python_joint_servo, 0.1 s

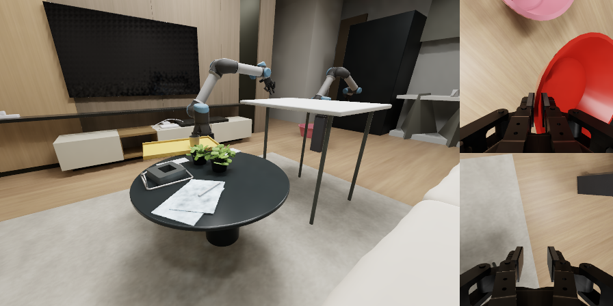R joints -92 -56 62 -123 -98 -82, -72 -19 769, 16 45 -88, 16 87 47, 27. L joints -100 -58 93 -141 -65 -147, -118 1581 579, -38 31 -87, -68 55 49, 8. Camera 1373 -1480 838, -79 51 -34, 55 84 0
right.servo_j([-1.604, -0.978, 1.075, -2.144, -1.715, -1.437])
right.gripper.move(0.027)
left.servo_j([-1.740, -1.017, 1.626, -2.453, -1.134, -2.564])
left.gripper.move(0.008)

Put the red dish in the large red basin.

left.servo_j([-1.598, -1.029, 1.542, -2.354, -1.123, -2.582])
left.gripper.move(0.000)
